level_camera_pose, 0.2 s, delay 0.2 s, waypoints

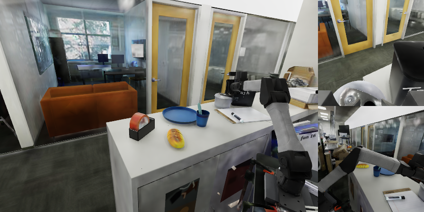R 529 321 1111, 3 27 96, 100 0 -4, 38. Camera 434, 1 37 93, 100 -2 0
R632580528503527596600500496038

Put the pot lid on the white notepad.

R632582528503527596600500496038
